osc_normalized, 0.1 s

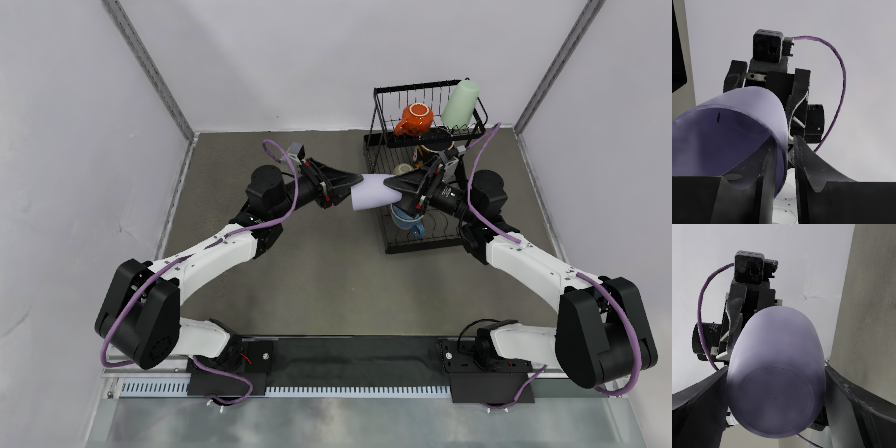R 309 -75 267, 53 85 -1, 11 -8 -99, 61. L 314 1 298, 54 -84 0, 2 1 100, 10. Camera -111 21 859, 49 3 -87, 0 -100 -3

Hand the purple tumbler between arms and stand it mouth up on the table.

[0.000, 0.000, 0.000, 0.000, 0.000, 0.000, -0.11, 0.000, 0.000, 0.000, 0.000, 0.000, 0.000, 1.00]
